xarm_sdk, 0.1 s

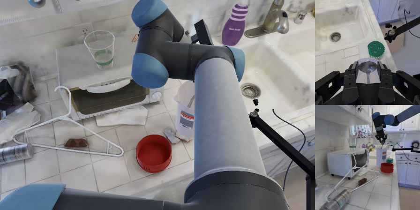R 552 -301 279, -15 -57 -81, -97 26 0, 36. Camera 150 3 812, 54 -20 -81, -34 -94 0
arm.set_servo_cartesian([551.9, -301.2, 278.5, -180.0, -36.4, -104.9])
arm.set_gripper_position(362)

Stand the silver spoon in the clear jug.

arm.set_servo_cartesian([552.3, -301.4, 229.6, -180.4, -36.3, -104.8])
arm.set_gripper_position(3)
